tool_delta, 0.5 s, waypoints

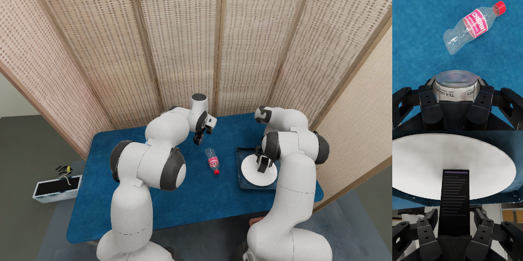R 362 1019 551, -31 51 -80, 94 1 -35, 57. L -7 937 674, -1 100 -1, -36 -1 -93, 56. Camera 1099, -2 79 62, 100 3 0

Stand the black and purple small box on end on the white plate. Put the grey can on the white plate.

R445508469498499501507 L571496511502499500486
